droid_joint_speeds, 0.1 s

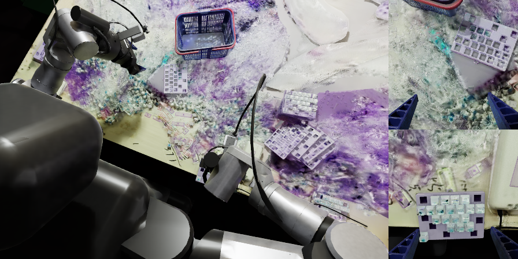R joints -68 -96 94 -146 -53 56 -16, 202 -289 114, 17 1 -99, 8 -100 0, 86. L joints -36 28 -10 -109 37 97 100, 458 140 173, 41 -28 -87, -68 -73 -9, 86. Camera 125 -218 925, 20 9 -98, 38 -93 0

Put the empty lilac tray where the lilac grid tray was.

[0.00, 0.00, 0.00, 0.00, 0.00, 0.00, 0.00, 0.17, -0.47, -0.16, -0.38, 0.78, 0.06, -0.09, 0.30, 0.30]
